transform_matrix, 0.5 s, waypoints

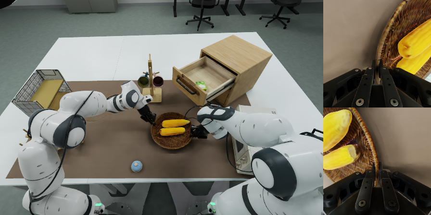R 388 -239 28, 7 52 -85, -32 -80 -51, 9. L 486 14 29, -32 -42 -85, -32 -79 52, 9. Camera -103 -59 961, 62 1 -79, -1 -100 -2
right matrix: 0.946 -0.317 0.070 0.388 -0.306 -0.801 0.515 -0.239 -0.107 -0.509 -0.854 0.028; gripper: 0.009
left matrix: 0.893 -0.319 -0.319 0.486 -0.435 -0.794 -0.425 0.014 -0.118 0.518 -0.847 0.029; gripper: 0.009

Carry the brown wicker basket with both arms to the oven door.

right matrix: 0.946 -0.317 0.070 0.389 -0.306 -0.801 0.515 -0.240 -0.107 -0.509 -0.854 0.028; gripper: 0.040
left matrix: 0.895 -0.309 -0.320 0.486 -0.428 -0.796 -0.428 0.011 -0.122 0.520 -0.845 0.028; gripper: 0.040
